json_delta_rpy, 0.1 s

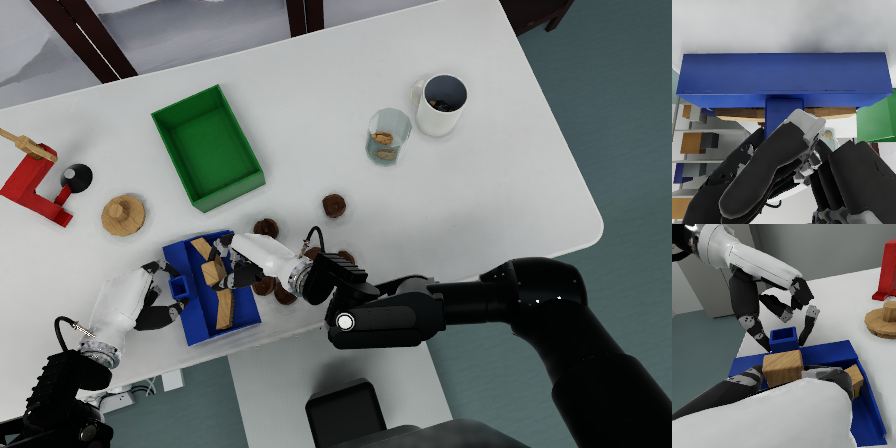R 359 146 84, -13 93 -33, 98 7 -20, 37, tips -18 135 187, -13 184 188, -25 143 149, -46 147 143, -68 151 138. L 353 201 70, 6 -76 -64, 100 7 1, 34, tips 44 115 189, 44 186 194, 49 130 148, 69 135 140, 89 138 129. Camera 191 -17 810, 26 -7 -96, -26 -96 0

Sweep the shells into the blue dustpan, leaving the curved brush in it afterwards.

{"right": {"position": {"x": 0.9, "y": -1.3, "z": 12.8}, "grip": 0.14}, "left": {"grip": 0.13}}
